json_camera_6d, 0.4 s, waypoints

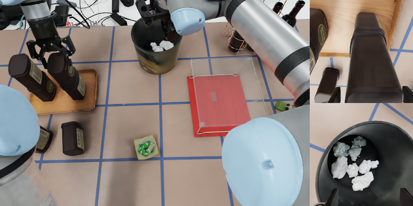R 21 -288 775, -9 16 98, -43 -90 11, 88. L -357 -135 739, 9 82 57, 99 -12 2, 87. Camera 804, -4 -42 -91
{"right": {"position": [0.021, -0.288, 0.775], "rotation": [-0.897, 0.414, -0.155, -0.432, -0.896, 0.107], "gripper": 0.088}, "left": {"position": [-0.357, -0.135, 0.739], "rotation": [-0.082, -0.565, 0.821, 0.993, -0.121, 0.015], "gripper": 0.087}}

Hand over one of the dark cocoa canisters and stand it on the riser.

{"right": {"position": [0.021, -0.287, 0.776], "rotation": [-0.897, 0.414, -0.154, -0.431, -0.896, 0.107], "gripper": 0.088}, "left": {"position": [-0.357, -0.132, 0.741], "rotation": [-0.074, -0.568, 0.819, 0.993, -0.116, 0.010], "gripper": 0.047}}
